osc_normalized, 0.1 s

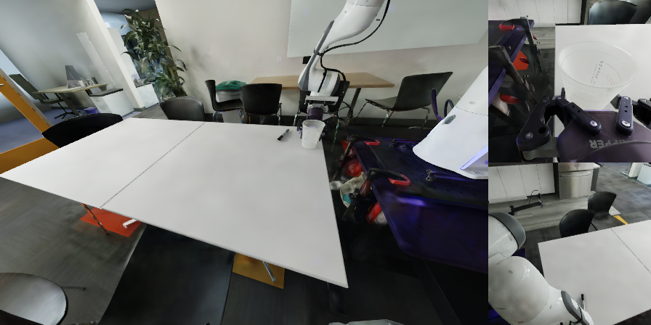R 352 -179 40, 12 88 -47, 99 -14 0, 78. Camera 457 499 404, 27 -74 -61, -96 -28 -8

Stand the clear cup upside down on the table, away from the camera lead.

[0.014, 0.009, 0.043, -0.081, 0.017, 0.002, 0.13]
